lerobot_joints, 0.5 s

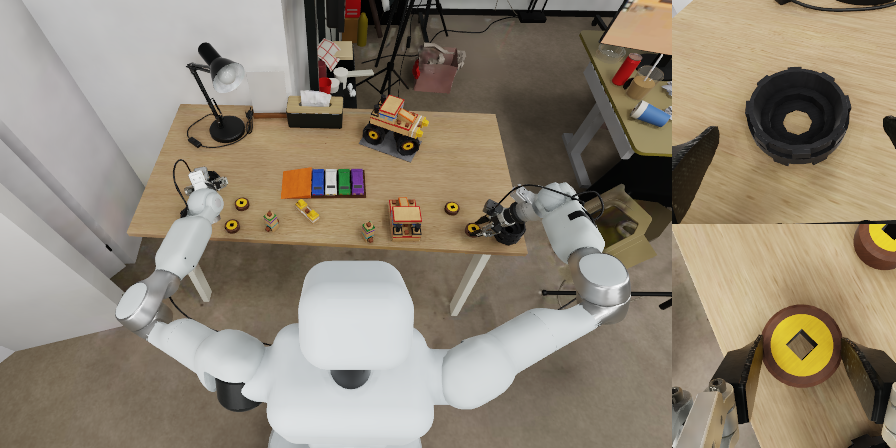R joints 44 27 -101 58 57 -4 -66, 557 -433 47, 22 45 -87, 89 -45 -1, 51. L joints 10 -36 23 -72 -88 26 -37, 733 516 64, 74 30 -60, 37 -93 0, 97. Camera -171 20 1177, 55 2 -84, 2 -100 -1
{"right_j1.pos": 44.0, "right_j2.pos": 27.4, "right_j3.pos": -101.3, "right_j4.pos": 58.4, "right_j5.pos": 56.6, "right_j6.pos": -3.8, "right_j7.pos": -65.7, "right_grip.pos": 51, "left_j1.pos": 9.8, "left_j2.pos": -36.3, "left_j3.pos": 22.5, "left_j4.pos": -72.2, "left_j5.pos": -88.2, "left_j6.pos": 26.5, "left_j7.pos": -36.5, "left_grip.pos": 97}

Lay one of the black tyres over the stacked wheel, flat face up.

{"right_j1.pos": 41.3, "right_j2.pos": 33.6, "right_j3.pos": -94.1, "right_j4.pos": 56.9, "right_j5.pos": 64.2, "right_j6.pos": -21.9, "right_j7.pos": -54.3, "right_grip.pos": 38, "left_j1.pos": 9.8, "left_j2.pos": -36.3, "left_j3.pos": 22.5, "left_j4.pos": -72.2, "left_j5.pos": -88.2, "left_j6.pos": 26.5, "left_j7.pos": -36.5, "left_grip.pos": 97}
